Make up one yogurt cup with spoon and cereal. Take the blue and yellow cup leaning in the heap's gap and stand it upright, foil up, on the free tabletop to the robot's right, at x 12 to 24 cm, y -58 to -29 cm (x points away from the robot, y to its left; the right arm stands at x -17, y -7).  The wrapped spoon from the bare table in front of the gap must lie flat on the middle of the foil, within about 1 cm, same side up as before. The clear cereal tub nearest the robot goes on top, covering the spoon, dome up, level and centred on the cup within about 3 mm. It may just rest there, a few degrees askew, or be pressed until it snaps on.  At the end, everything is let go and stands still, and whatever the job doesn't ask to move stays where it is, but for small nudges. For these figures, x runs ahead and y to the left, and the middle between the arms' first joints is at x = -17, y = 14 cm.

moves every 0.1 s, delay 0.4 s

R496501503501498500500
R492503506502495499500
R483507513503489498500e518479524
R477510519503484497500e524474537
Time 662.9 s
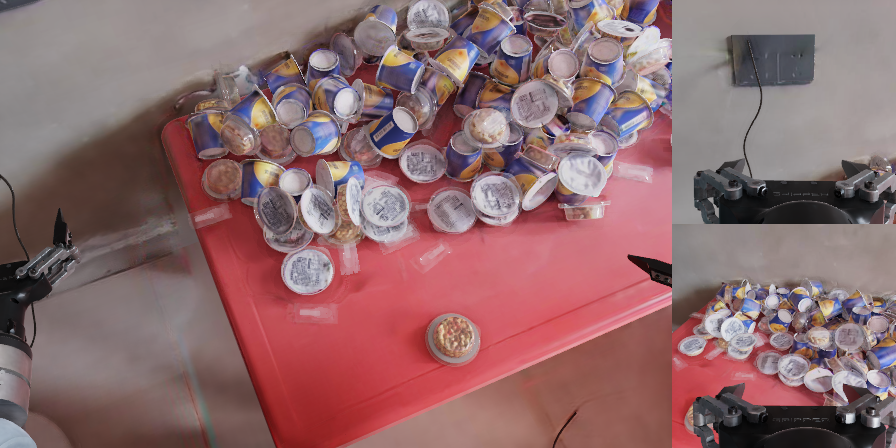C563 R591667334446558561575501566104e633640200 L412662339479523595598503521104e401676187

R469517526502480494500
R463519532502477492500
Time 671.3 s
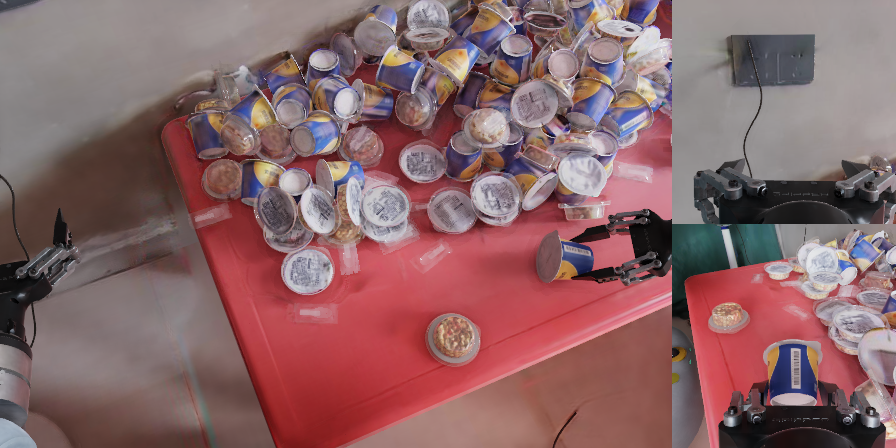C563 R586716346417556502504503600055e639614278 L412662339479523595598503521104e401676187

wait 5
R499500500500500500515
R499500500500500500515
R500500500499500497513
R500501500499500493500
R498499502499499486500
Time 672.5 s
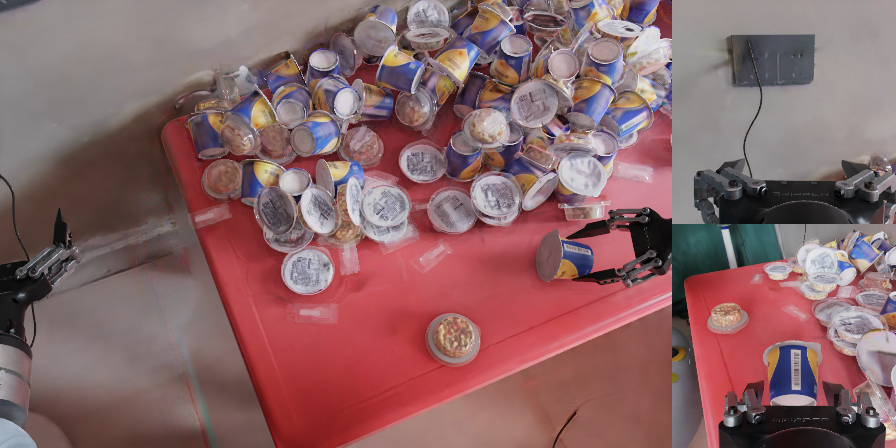C563 R586716346419558500503504600068e640613277 L412662339479523595598503521104e401676187

R491495502499496472500
R489494502499495471500
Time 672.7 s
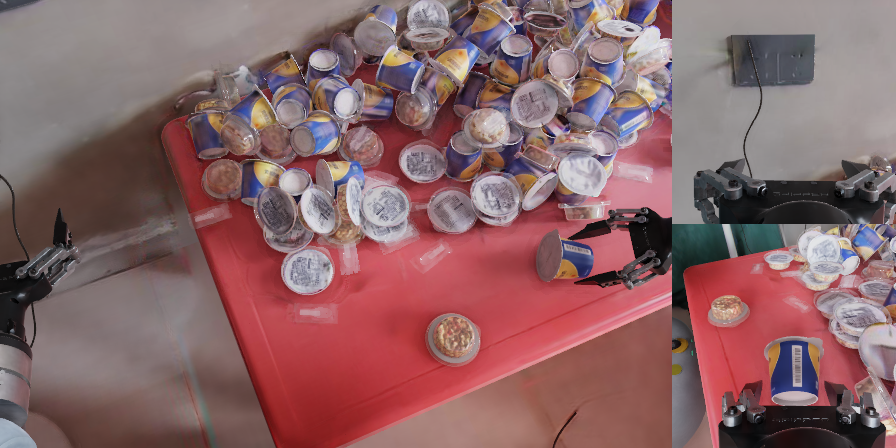C563 R588718345429570498503506600069e642614273 L412662339479523595598503521104e401676187

R491496500498495470500
R491496500498495471500
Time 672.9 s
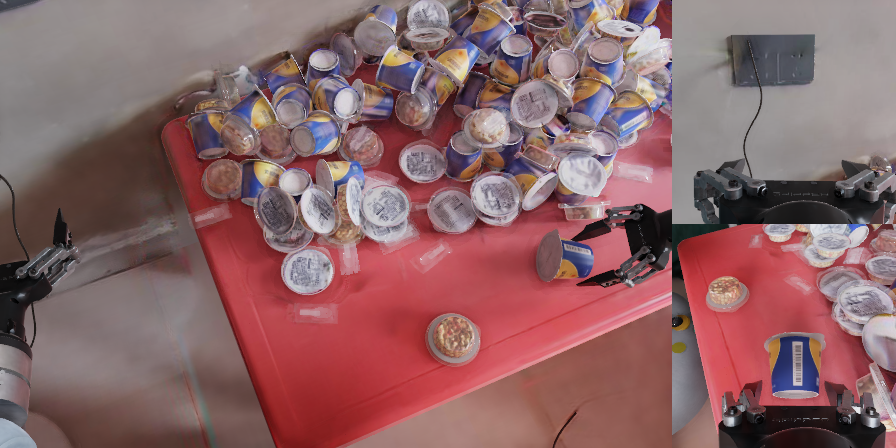C563 R589718345441580496503507600069e643615271 L412662339479523595598503521104e401676187

R493498498497495471500
R495500498498496477500
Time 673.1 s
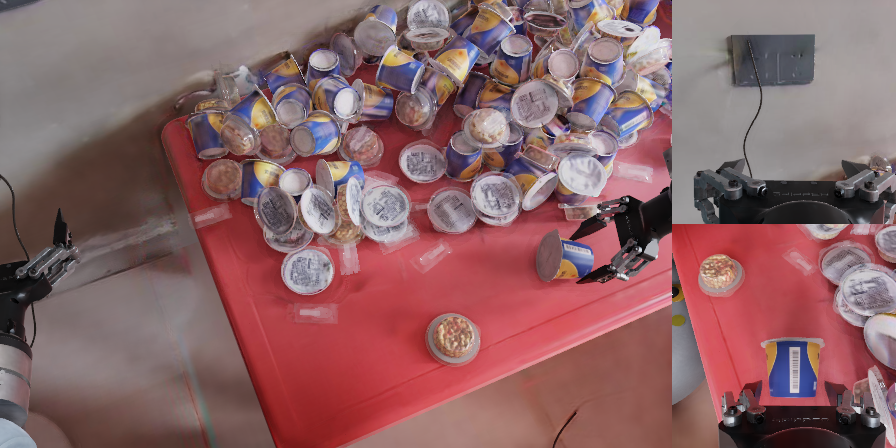C563 R588718346466594492503509600069e641613273 L412662339479523595598503521104e401676187

R497501498498497483500
R501502497498499490500
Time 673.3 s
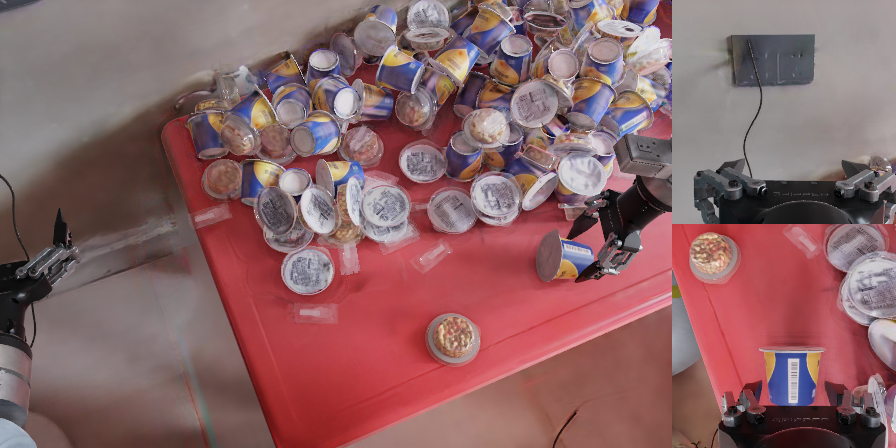C563 R587717346482598490502511599069e639611279 L412662339479523595598503521104e401676187

R500501498499499496500
R503502498500500499474
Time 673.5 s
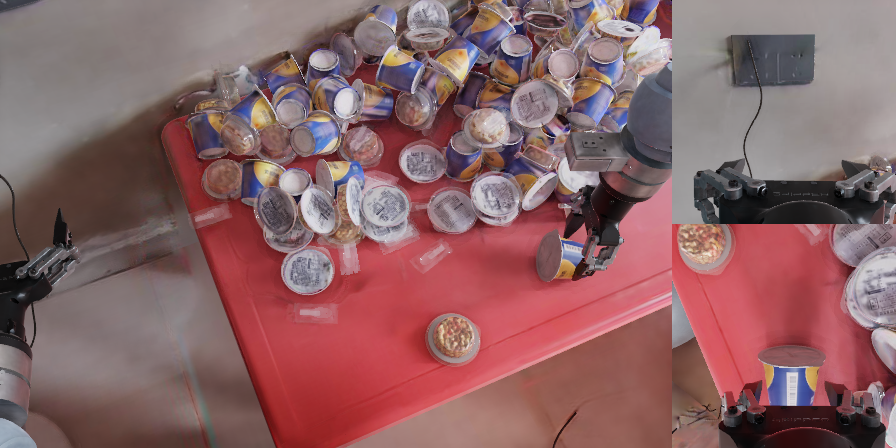C563 R585716347500599488501512599069e634607287 L412662339479523595598503521104e401676187

R502502499500500499474
R501502499500500500481e498494502
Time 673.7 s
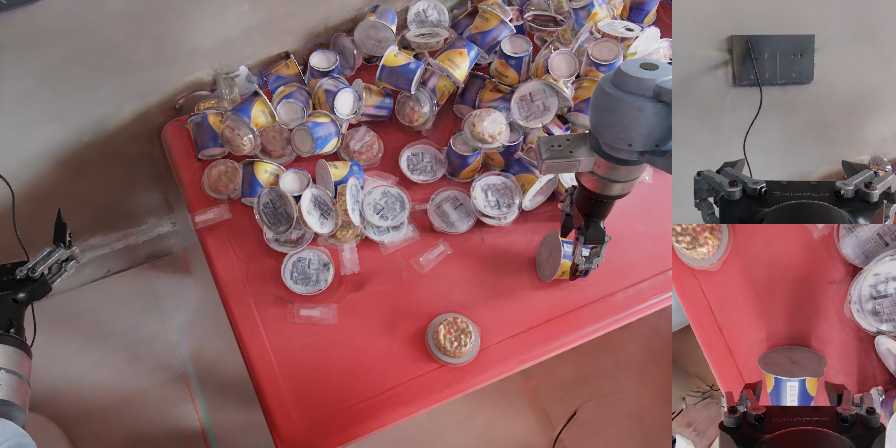C563 R585716346508599487501513599069e631605291 L412662339479523595598503521104e401676187

R501502499500500500488e498494502
R502502499500499499488
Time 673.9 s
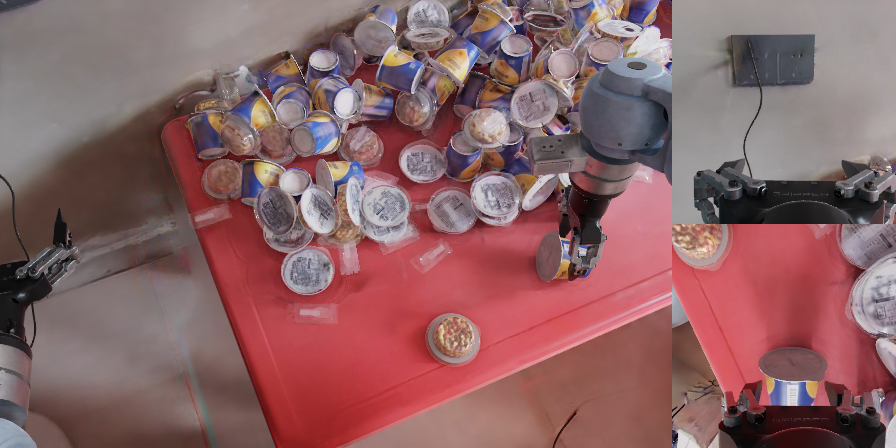C563 R586716346508599486501513599062e631605292 L412662339479523595598503521104e401676187

R501502499500499499488
R501502499
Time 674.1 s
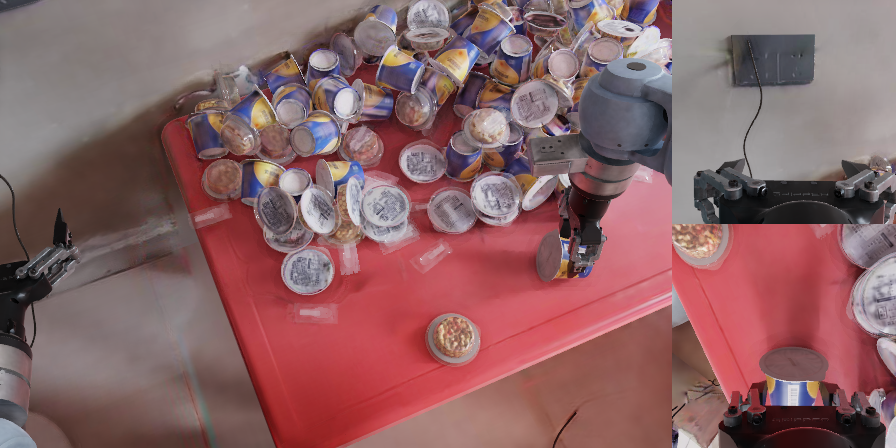C563 R585716346508599486502513599056e631604292 L412662339479523595598503521104e401676187

R502502499
R502502499
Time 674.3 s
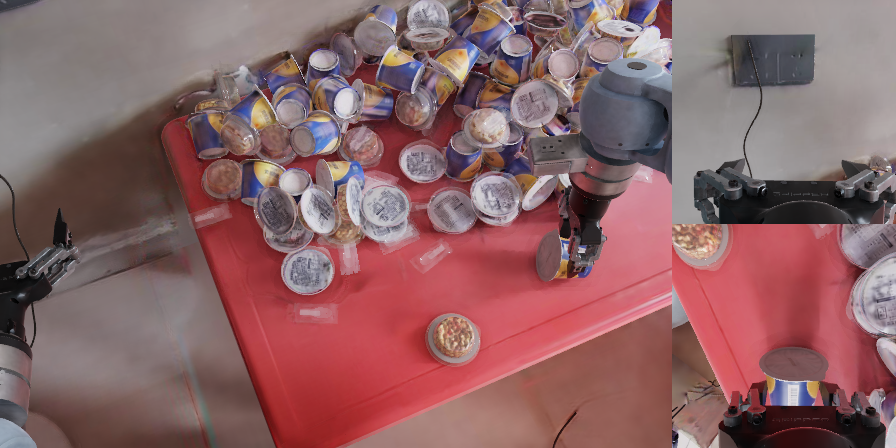C563 R585716346508599486501513599056e630603292 L412662339479523595598503521104e401676187

R502502499
R502502499
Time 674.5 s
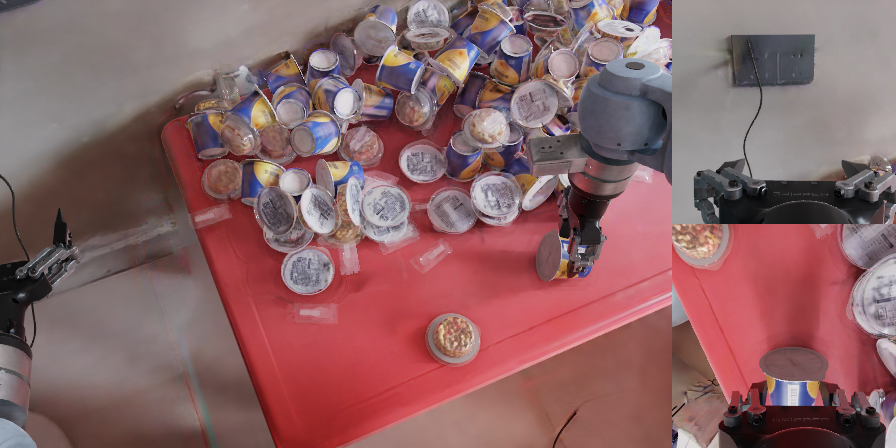C563 R585716346509599487501513599056e630603293 L412662339479523595598503521104e401676187

R501502499
R501502499
R501502499
R501501499
R501499499
R501496499
R502491499502503504490
R501485501504505508490
R502488502507508514490
R500490504510511519490
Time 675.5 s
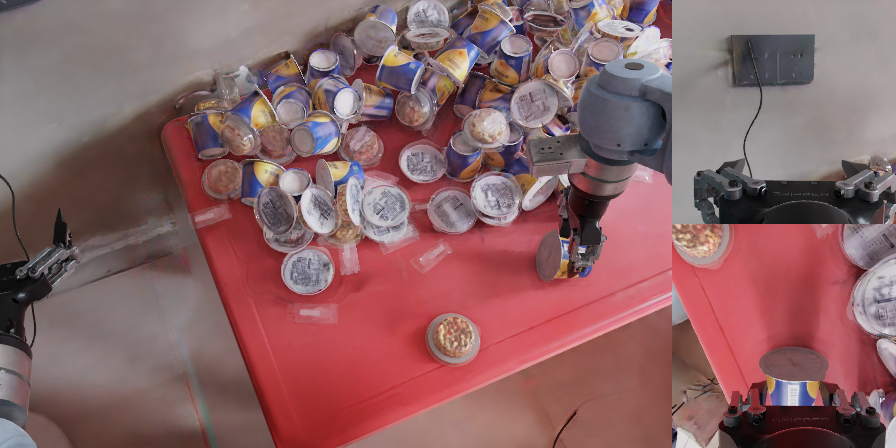C563 R586716346509599486501514599056e631603291 L412662339479523595598503521104e401676187

R503495502511514522490
R502496503512514524490
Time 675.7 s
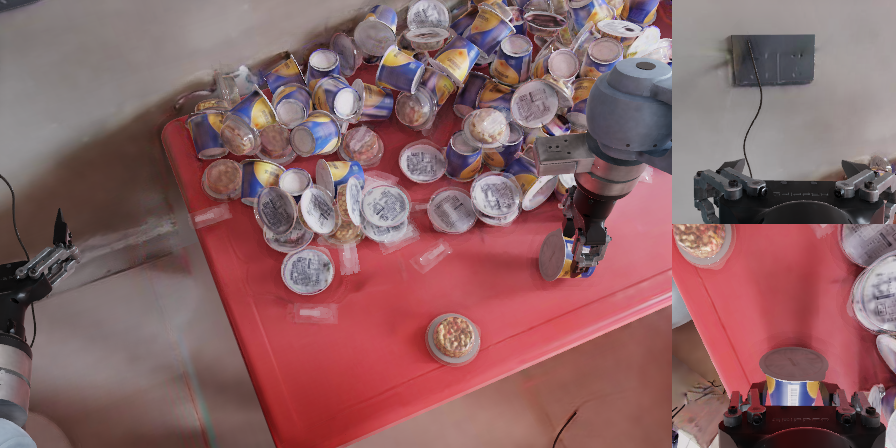C563 R587714345504599488504511599056e635606286 L412662339479523595598503521104e401676187

R504497503513514524490
R505497503513514524490e502553432
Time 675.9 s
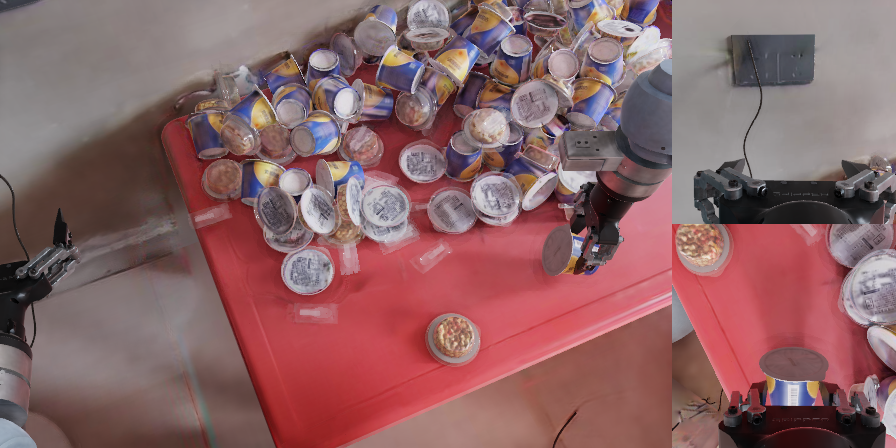C563 R588712346491599496510505599056e640612275 L412662339479523595598503521104e401676187

R504496503512515524490e494552436
R504497504512515525490
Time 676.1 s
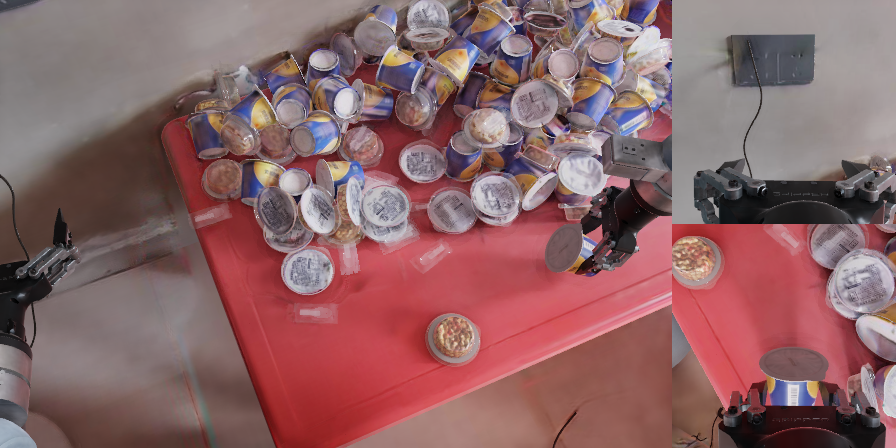C563 R588712346474596506520499598056e644621261 L412662339479523595598503521104e401676187

R507497504512515524490
R509499503512515524490
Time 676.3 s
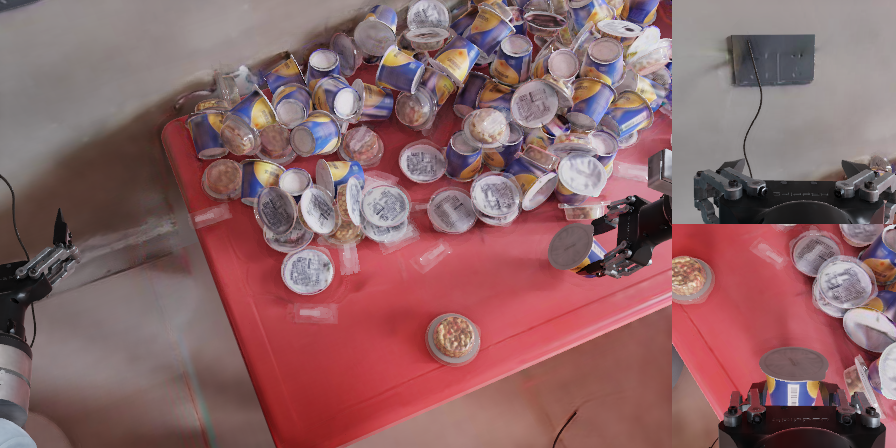C563 R590712346460590518530494595056e645631247 L412662339479523595598503521104e401676187

R508500503512515524490
R509502503511515523490
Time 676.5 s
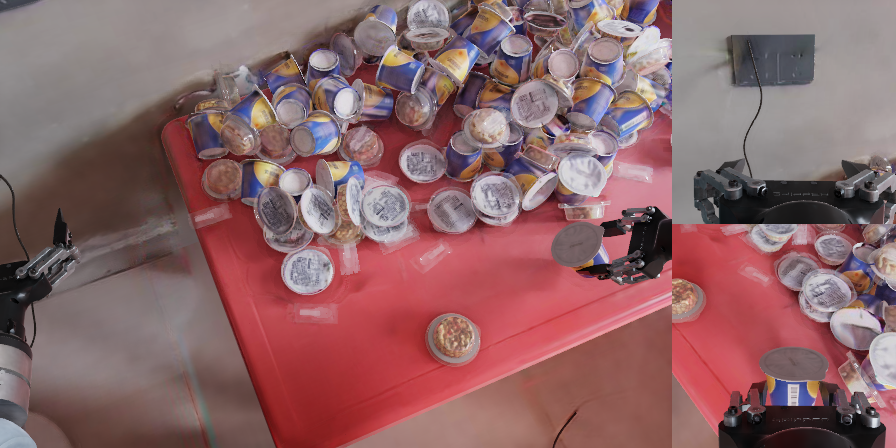C563 R590711347447579531540492591056e643641235 L412662339479523595598503521104e401676187

R509504503510514521490
R508506503510512519490
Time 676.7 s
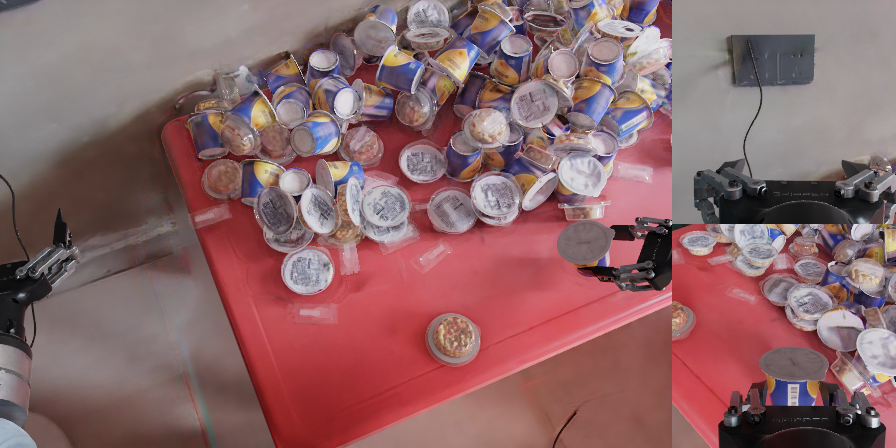C563 R591711347438565544551491586056e638650225 L412662339479523595598503521104e401676187

R506509502507509514490
R505511501504506509490
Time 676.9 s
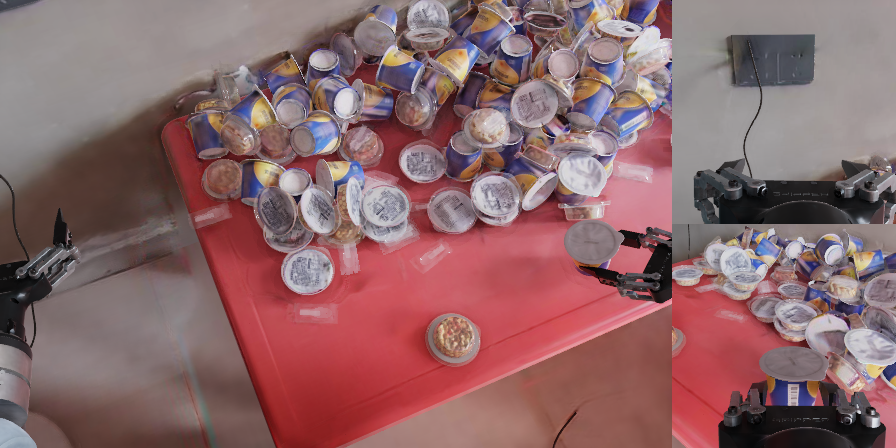C563 R592712347433550555561494579056e632658218 L412662339479523595598503521104e401676187

R503506502502502504490
R501505501
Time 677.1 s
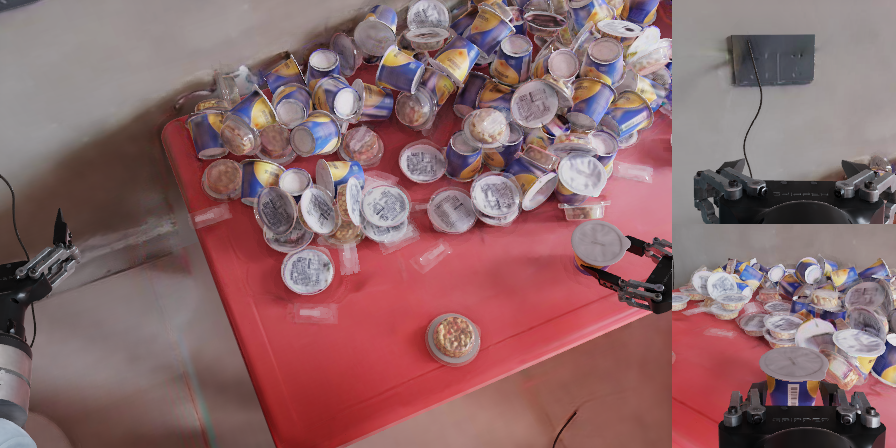C563 R593713348433536564568497573056e626664214 L412662339479523595598503521104e401676187

hold
hold
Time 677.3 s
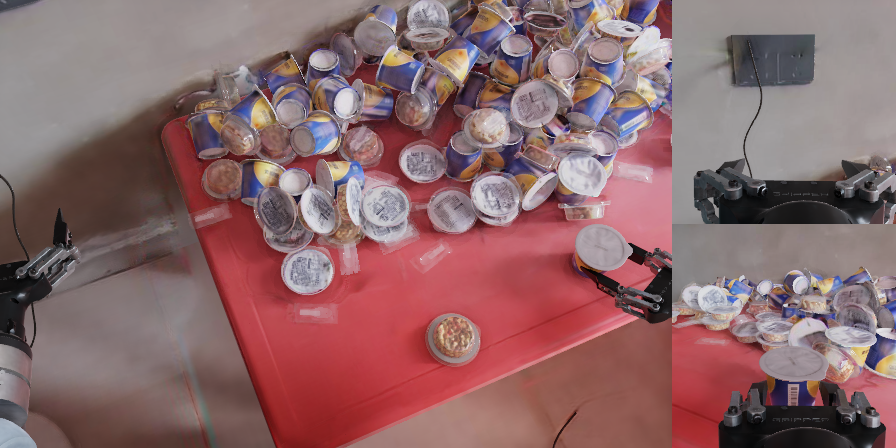C563 R594715348433530568571499570056e623668212 L412662339479523595598503521104e401676187

R501501500500501500539
R501501500500501500539
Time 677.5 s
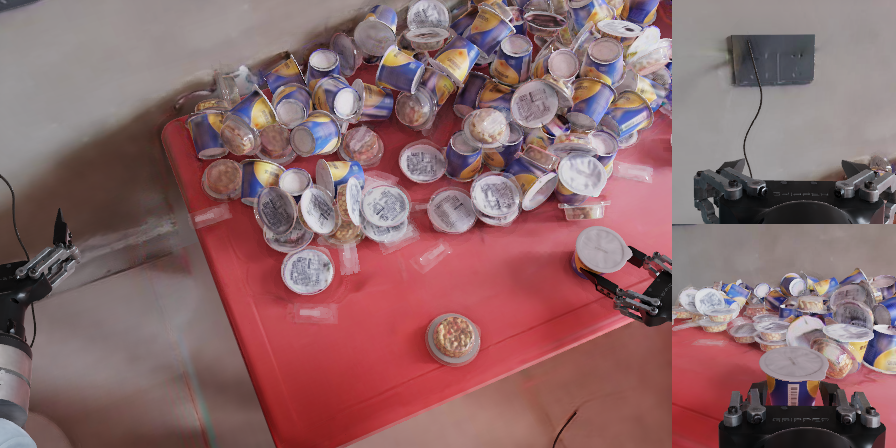C563 R594716348433529569571499570056e622669213 L412662339479523595598503521104e401676187

R500500500500500500531
R500500500500500500512
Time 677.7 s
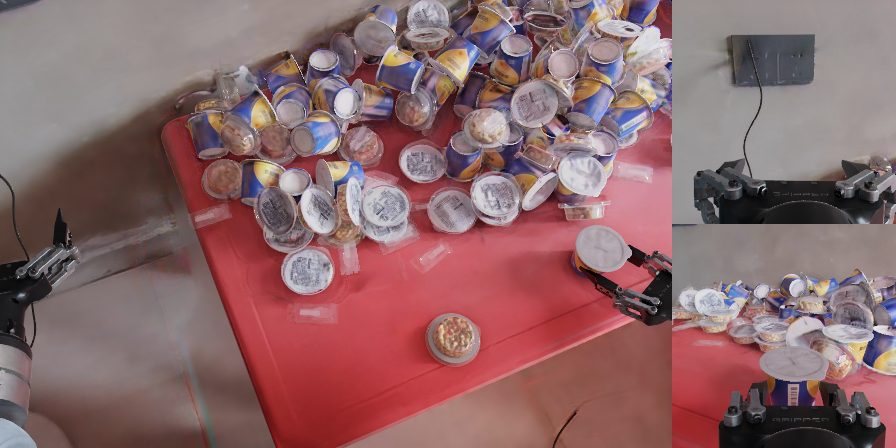C563 R594716348433529569571499570056e622669213 L412662339479523595598503521104e401676187

hold
hold
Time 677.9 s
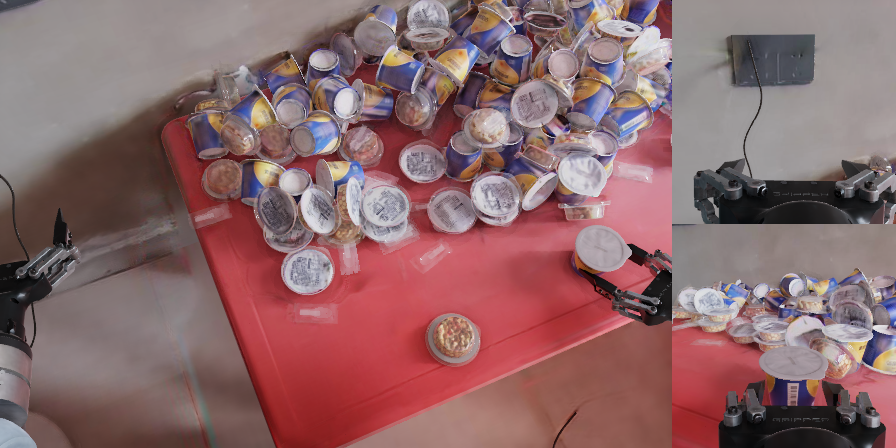C563 R595717348434529569572499570082e622670213 L412662339479523595598503521104e401676187

hold
R501493499
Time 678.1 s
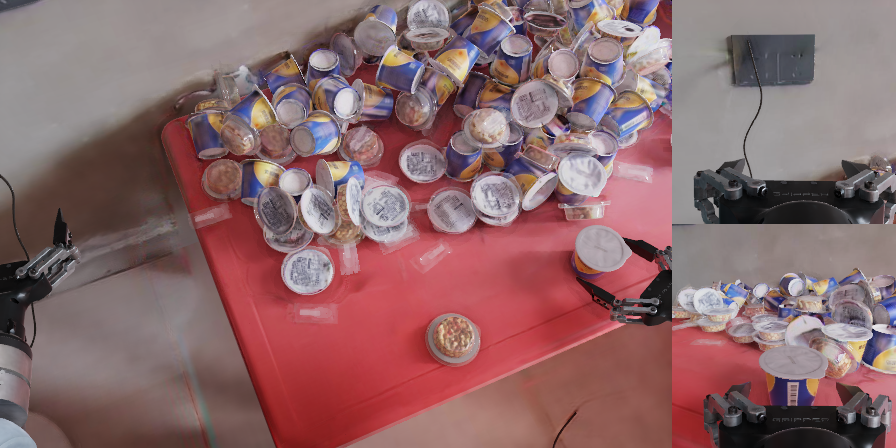C563 R595717348433529569572499570094e622670213 L412662339479523595598503521104e401676187

R502486499
R502472498
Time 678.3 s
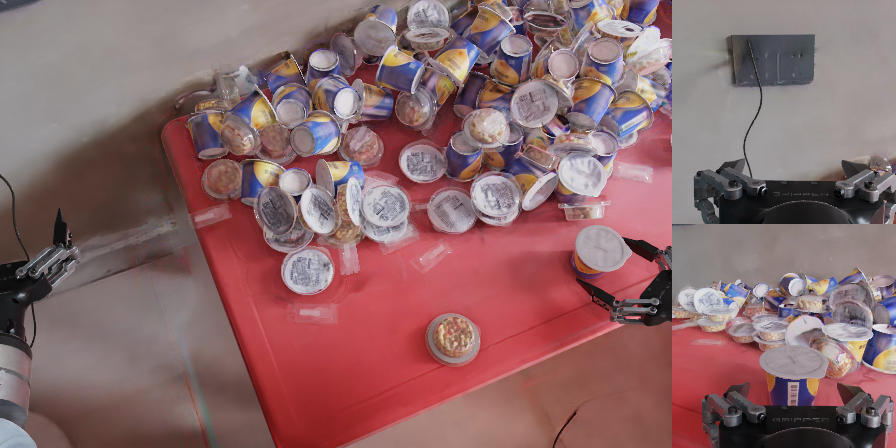C563 R595717348433529569572499570094e622669213 L412662339479523595598503521104e401676187

R501462496
R488468496498500498500
R476479497496501496500
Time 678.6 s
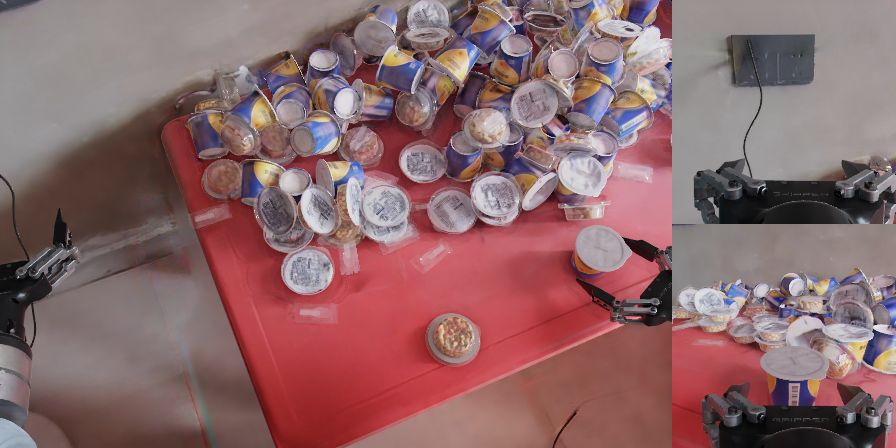C563 R595715348434529569572500569094e622669212 L412662339479523595598503521104e401676187

R458490496493501493500
R448498495491502491500
